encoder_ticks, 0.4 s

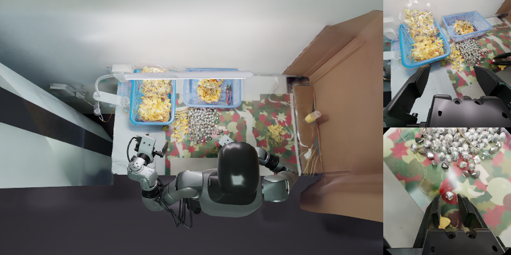R joints -35 -35 50 -34 60 62 -28, 179 0 11, 35 49 -80, 81 -59 -1, 29. L joints 15 39 76 -50 -15 78 -84, 154 286 178, 76 -28 -58, -32 -95 4, 82. Camera 2 133 1129, 22 2 -98, 8 -100 0
1648,1655,2622,1663,2736,2757,1726,29,2221,2489,2908,1477,1881,2935,1097,82

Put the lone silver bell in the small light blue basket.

1647,1660,2624,1667,2738,2765,1722,0,2221,2489,2908,1477,1881,2935,1097,82
